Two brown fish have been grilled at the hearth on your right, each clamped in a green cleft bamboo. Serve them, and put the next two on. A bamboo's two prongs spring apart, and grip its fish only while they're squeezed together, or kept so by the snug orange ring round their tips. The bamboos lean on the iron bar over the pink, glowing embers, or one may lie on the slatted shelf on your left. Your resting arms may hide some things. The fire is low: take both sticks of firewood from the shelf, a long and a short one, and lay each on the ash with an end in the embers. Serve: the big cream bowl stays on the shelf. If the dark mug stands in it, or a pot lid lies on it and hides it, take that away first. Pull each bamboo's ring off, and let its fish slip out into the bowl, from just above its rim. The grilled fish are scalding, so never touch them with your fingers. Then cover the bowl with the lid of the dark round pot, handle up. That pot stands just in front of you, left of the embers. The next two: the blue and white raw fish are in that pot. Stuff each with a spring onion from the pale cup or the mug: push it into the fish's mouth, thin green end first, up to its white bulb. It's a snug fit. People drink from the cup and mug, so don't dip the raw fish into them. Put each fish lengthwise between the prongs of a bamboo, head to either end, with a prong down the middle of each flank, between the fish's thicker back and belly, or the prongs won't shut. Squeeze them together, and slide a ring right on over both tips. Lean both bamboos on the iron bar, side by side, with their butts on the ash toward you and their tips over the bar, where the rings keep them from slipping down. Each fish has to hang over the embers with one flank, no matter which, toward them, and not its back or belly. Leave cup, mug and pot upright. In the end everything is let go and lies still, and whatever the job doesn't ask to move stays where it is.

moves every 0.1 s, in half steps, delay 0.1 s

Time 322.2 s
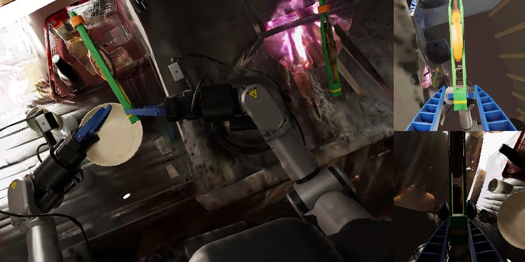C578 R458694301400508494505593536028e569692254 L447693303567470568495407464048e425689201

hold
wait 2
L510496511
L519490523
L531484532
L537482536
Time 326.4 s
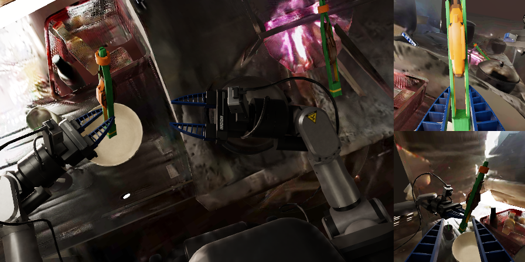C578 R485679296400493504503517598048e588694237 L446702302574509567567483428028e419684195

R500506498 L478526478530496555490
R500504498 L478526478530496555490
R500504498 L478524478528496554490
R500504498 L478524478529496552490
Re515494506 L480522479529496550490
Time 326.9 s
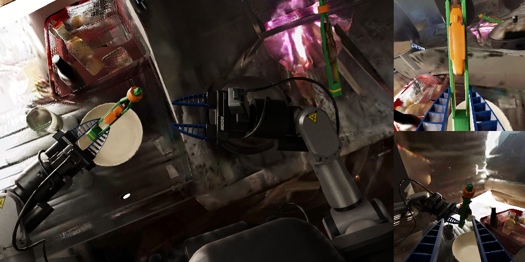C578 R485679296400493504502517598048e589694237 L441709297563524574564538434028e420685184

Re515494506 L482522481526494547490
R500504500 L487516485519496533490
L490510489513498522490
L495504497506498510490
hold
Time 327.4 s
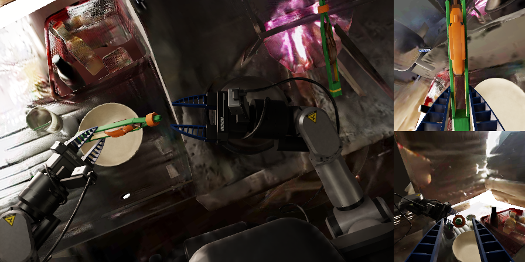C578 R485680296400493503502518598048e590694237 L438713293552528581549568445028e423687175

hold
hold
hold
hold
R484508498
R470518497
